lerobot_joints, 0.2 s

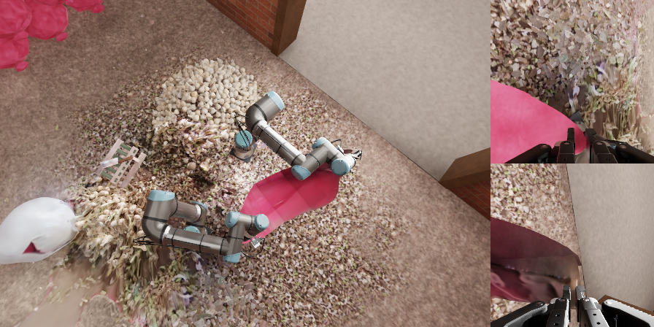R joints -113 -83 64 -76 -50 8, -616 -423 656, -31 -56 -77, -36 -67 64, 9. L joints -74 -105 101 -61 -113 -130, -251 245 479, 26 48 -84, 40 73 55, 16. Camera -276 161 1927, 12 -23 -97, -89 -46 0
{"right_j1.pos": -112.8, "right_j2.pos": -82.8, "right_j3.pos": 64.3, "right_j4.pos": -76.3, "right_j5.pos": -50.2, "right_j6.pos": 7.7, "right_grip.pos": 10, "left_j1.pos": -73.8, "left_j2.pos": -105.0, "left_j3.pos": 100.6, "left_j4.pos": -61.1, "left_j5.pos": -112.7, "left_j6.pos": -129.9, "left_grip.pos": 18}

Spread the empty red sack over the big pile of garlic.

{"right_j1.pos": -114.2, "right_j2.pos": -83.3, "right_j3.pos": 63.7, "right_j4.pos": -76.0, "right_j5.pos": -49.5, "right_j6.pos": 8.7, "right_grip.pos": 0, "left_j1.pos": -71.0, "left_j2.pos": -104.8, "left_j3.pos": 99.5, "left_j4.pos": -58.5, "left_j5.pos": -110.6, "left_j6.pos": -125.3, "left_grip.pos": 0}
